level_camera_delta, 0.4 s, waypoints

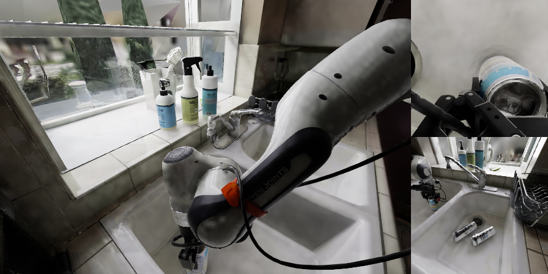R -20 554 235, 10 98 -14, -31 -10 -94, 65. Camera 400, 0 52 85, 100 0 0

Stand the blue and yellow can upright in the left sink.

R494511506505502500499
